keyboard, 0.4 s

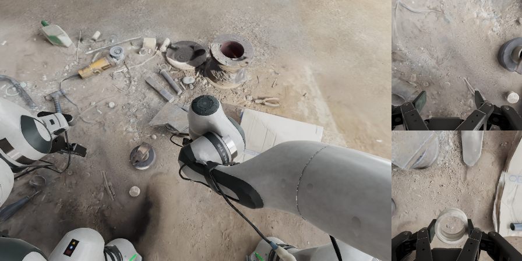R 23 726 244, 0 100 0, 99 0 -13, 59. L -485 704 228, 0 100 1, 99 0 -14, 88. Camera 893, 0 91 42, 100 0 0

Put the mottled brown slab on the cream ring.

R> a114 w11 e1 x40 L> a69 r8 s12 k1 q7
